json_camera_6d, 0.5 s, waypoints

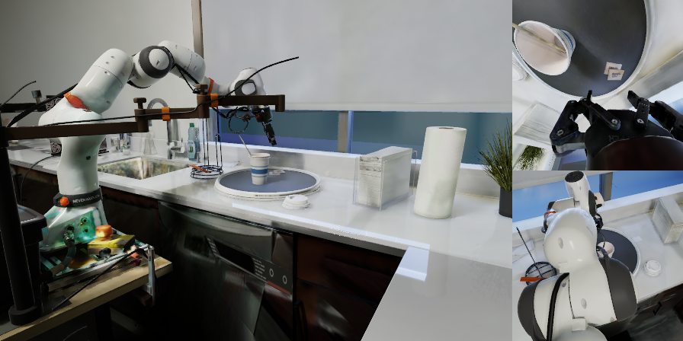R 78 -123 1519, 33 91 24, -9 -22 97, 80. Camera 395, -2 -97 -23
{"arm": {"position": [0.078, -0.123, 1.519], "rotation": [-0.938, 0.346, -0.012, -0.094, -0.221, 0.971], "gripper": 0.080}}

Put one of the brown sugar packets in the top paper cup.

{"arm": {"position": [0.120, -0.045, 1.587], "rotation": [-0.872, 0.482, 0.084, -0.027, -0.220, 0.975], "gripper": 0.079}}
